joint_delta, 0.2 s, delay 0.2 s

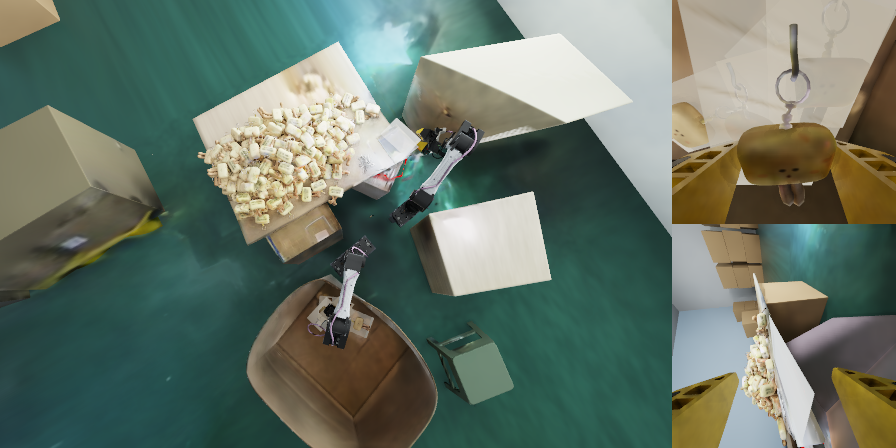R joints -74 153 69 5 -73 12, 250 -487 21, 93 21 -29, -29 -4 -96, 90. L joints 127 179 90 -5 0 25, -197 450 -216, 4 -5 -100, 98 20 3, 76. Camera 56 230 1439, 8 -7 -99, -64 -77 0

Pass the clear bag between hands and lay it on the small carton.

R501500495503484497476 L501502506522495500518
